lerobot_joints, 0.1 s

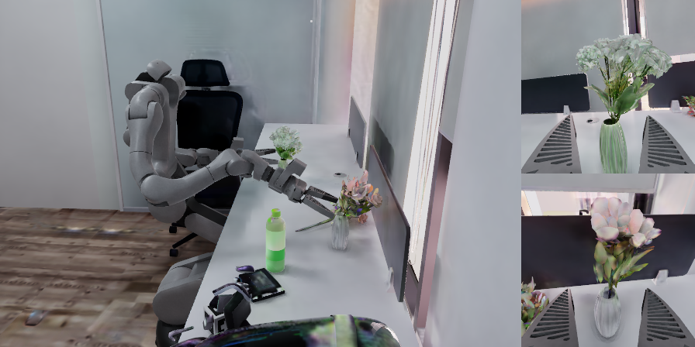R joints -79 -39 -11 -121 62 -40 -48, 678 -286 153, 90 -12 -41, -13 -99 0, 119. L joints 137 -3 -4 -128 5 -15 6, 427 306 139, 99 17 0, 17 -98 -11, 119. Camera 590 -1761 809, -10 93 -34, 99 11 0
{"right_j1.pos": -78.8, "right_j2.pos": -39.1, "right_j3.pos": -11.3, "right_j4.pos": -121.2, "right_j5.pos": 62.3, "right_j6.pos": -40.1, "right_j7.pos": -47.6, "right_grip.pos": 99, "left_j1.pos": 137.2, "left_j2.pos": -3.2, "left_j3.pos": -4.2, "left_j4.pos": -127.9, "left_j5.pos": 4.6, "left_j6.pos": -14.6, "left_j7.pos": 5.6, "left_grip.pos": 99}

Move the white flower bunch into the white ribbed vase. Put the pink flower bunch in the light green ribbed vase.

{"right_j1.pos": -73.6, "right_j2.pos": -37.8, "right_j3.pos": -14.1, "right_j4.pos": -114.3, "right_j5.pos": 59.9, "right_j6.pos": -39.0, "right_j7.pos": -44.2, "right_grip.pos": 99, "left_j1.pos": 132.4, "left_j2.pos": -2.7, "left_j3.pos": -4.8, "left_j4.pos": -127.0, "left_j5.pos": 4.2, "left_j6.pos": -10.8, "left_j7.pos": 5.2, "left_grip.pos": 99}
